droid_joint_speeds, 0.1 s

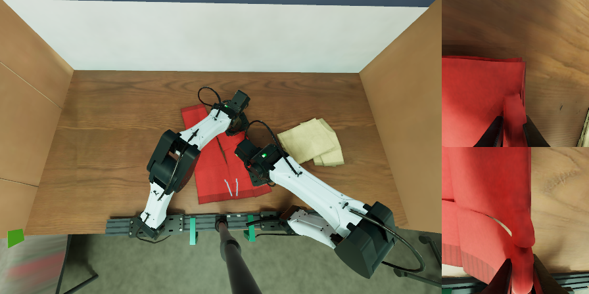R joints 40 81 54 -73 13 26, 166 -168 115, -3 -28 -96, 23 -94 26, 12. L joints -39 128 99 -37 13 -59, 392 -96 64, 15 -40 -90, 29 -86 43, 12. Camera 65 30 785, 32 -4 -95, -3 -100 4

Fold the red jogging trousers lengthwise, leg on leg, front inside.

[0.58, 0.32, 0.57, -0.58, 0.08, 0.63, 1.00, 0.16, -0.27, -0.68, 0.43, 0.22, 0.07, 1.00]
